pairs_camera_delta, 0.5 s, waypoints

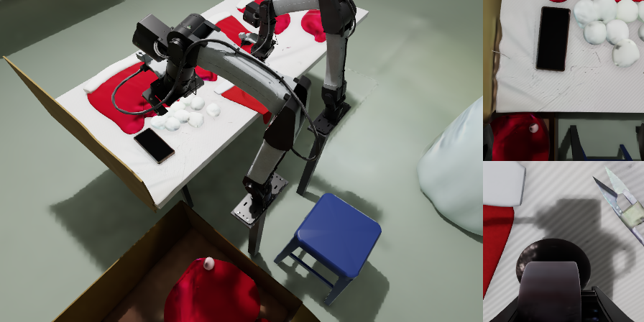R 80 -419 1144, -10 48 87, 50 -73 46, 39. L -185 -159 713, -36 27 89, 63 -64 44, 98. Camera 800, 0 -56 -83

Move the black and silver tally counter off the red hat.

R: position x=+17 y=+23 z=+32 rotation rx=-4.1 ry=+4.7 rz=-1.4 grip=-6 | L: position x=+0 y=+0 z=+0
